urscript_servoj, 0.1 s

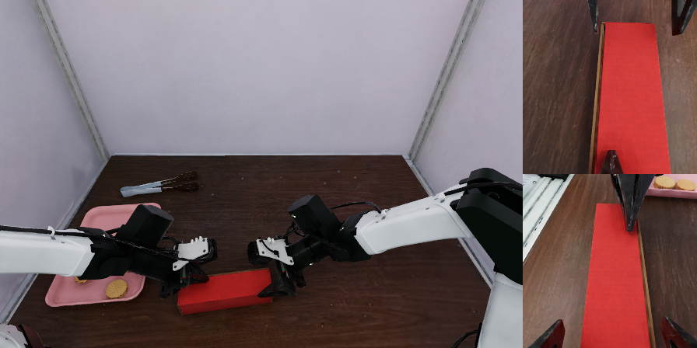R joints 51 105 55 4 -37 -36, 194 1 73, -13 80 -58, 98 19 5, 76. L joints -42 82 33 -3 25 28, 196 127 62, 13 -69 -71, -98 -18 0, 0. Camera -161 -2 665, 77 0 -64, 0 -100 0
servoj([0.8959, 1.8355, 0.9541, 0.0759, -0.6459, -0.6334]) # right
rq_move(49) # right
servoj([-0.7270, 1.4249, 0.5733, -0.0445, 0.4446, 0.4969]) # left
rq_move(255) # left

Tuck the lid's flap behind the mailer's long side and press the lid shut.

servoj([0.8941, 1.8129, 0.9734, 0.0489, -0.6452, -0.6374]) # right
rq_move(50) # right
servoj([-0.7234, 1.3845, 0.6234, -0.1330, 0.4484, 0.4998]) # left
